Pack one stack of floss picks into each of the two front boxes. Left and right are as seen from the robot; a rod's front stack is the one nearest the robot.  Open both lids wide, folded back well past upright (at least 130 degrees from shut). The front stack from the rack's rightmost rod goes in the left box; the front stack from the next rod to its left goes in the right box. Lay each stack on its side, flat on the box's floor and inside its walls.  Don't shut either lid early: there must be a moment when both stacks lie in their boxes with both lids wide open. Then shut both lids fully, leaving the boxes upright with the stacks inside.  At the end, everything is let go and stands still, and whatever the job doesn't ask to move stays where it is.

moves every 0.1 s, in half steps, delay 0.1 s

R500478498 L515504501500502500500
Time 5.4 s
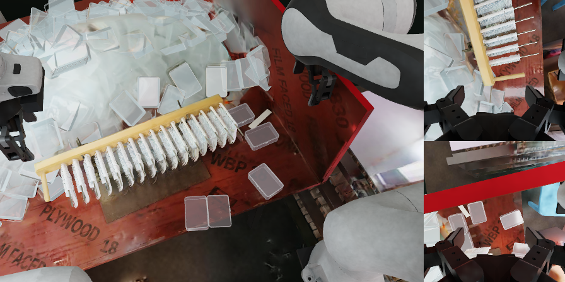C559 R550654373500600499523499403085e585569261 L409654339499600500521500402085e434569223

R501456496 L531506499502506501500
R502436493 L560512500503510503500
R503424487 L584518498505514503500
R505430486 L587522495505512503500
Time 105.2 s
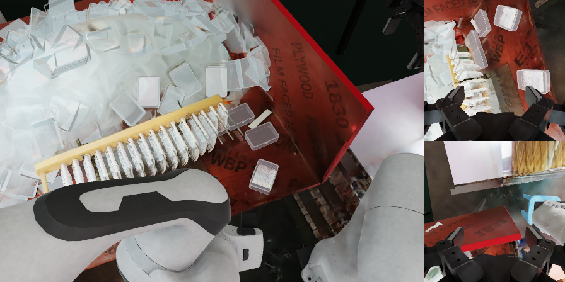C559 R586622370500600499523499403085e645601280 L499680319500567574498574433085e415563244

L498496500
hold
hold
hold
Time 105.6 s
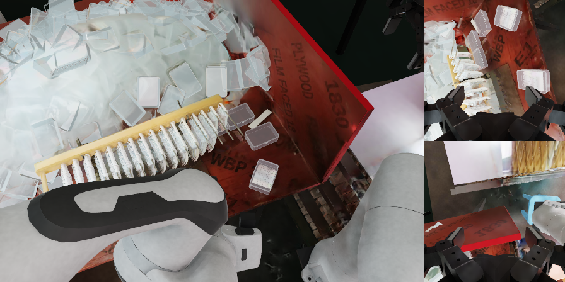C559 R586622370500600499523499403085e645601280 L499680319501567574498574433085e414563243

hold
hold
hold
hold
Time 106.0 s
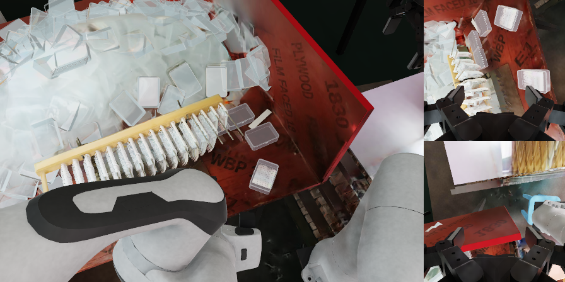C559 R586622370500600499523499403085e645601280 L499680319501567575499575433085e413563243

hold
hold
hold
hold
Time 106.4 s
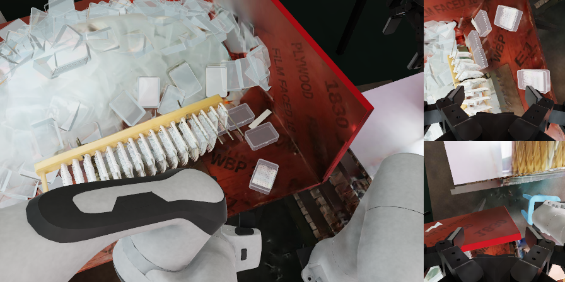C559 R586622370500600499523499403085e645601280 L499680319501567575499575433085e413563243

hold
hold
hold
hold
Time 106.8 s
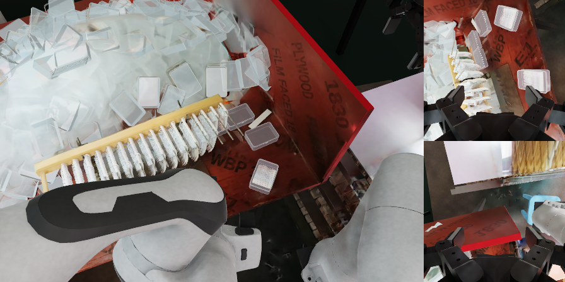C559 R586622370500600499523499403085e645601280 L499680319501567575499575433085e413563243

done
